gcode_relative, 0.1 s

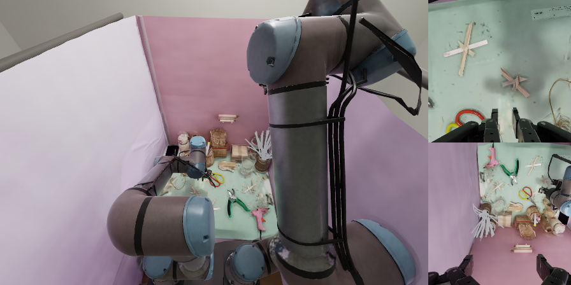R 370 -237 720, 46 -2 -89, 3 100 -1, 88. L 426 46 118, 1 0 -100, 21 98 0, 22. Camera -127 -34 987, 70 0 -71, 2 -100 1

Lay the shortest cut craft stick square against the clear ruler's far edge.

T2 G91 G1 X-5.5 Y6.2 Z-11.8 A0.0 B0.2 C-3.4 S22.2
